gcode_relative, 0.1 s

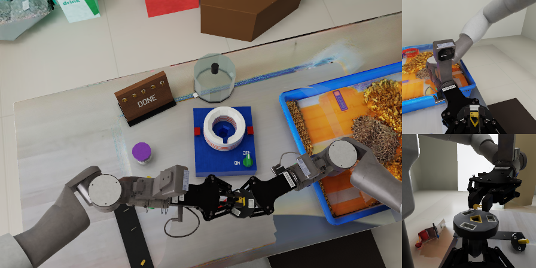R 271 -95 165, -15 99 1, 99 15 1, 20. L 276 -90 234, -35 -92 -19, -93 36 -1, 12. Camera 160 26 985, 34 -11 -93, -31 -95 0

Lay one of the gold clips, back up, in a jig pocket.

T1 G91 G1 X0.0 Y0.0 Z0.0 A0.0 B0.0 C0.0 S0.0
T2 G91 G1 X-1.2 Y-4.0 Z-0.5 A0.0 B0.0 C0.0 S4.5
